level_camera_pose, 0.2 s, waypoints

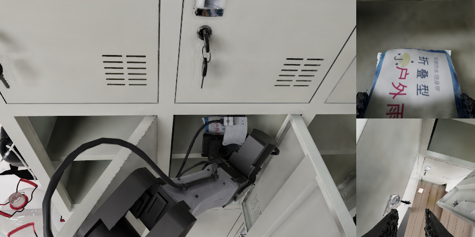R 326 379 154, -18 84 51, 95 1 32, 27. L 157 532 446, -5 37 93, 100 1 5, 84. Camera 767, 5 73 69, 100 -7 0
R581595288482584551595501532027 L539633362495537593600501505084

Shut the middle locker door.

R581595289482584551595501532028 L539635364496539592600502503078
